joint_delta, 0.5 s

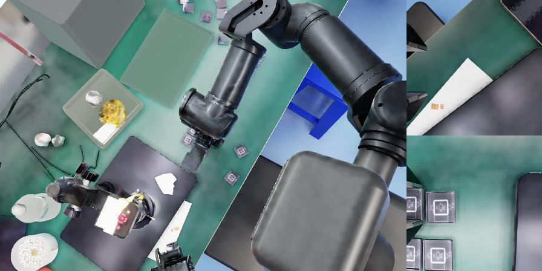R joints 112 -146 -73 -114 -59 71 -1, 286 -132 13, 0 0 -100, 100 -5 0, 38. L joints -67 73 -121 -147 146 -40 63, 203 224 93, 0 0 -100, 73 -68 0, 52. Camera 225 26 1009, 9 -16 -98, -88 -47 0

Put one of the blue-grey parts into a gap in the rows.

R497497506506501494499495 L500500500500500500500501
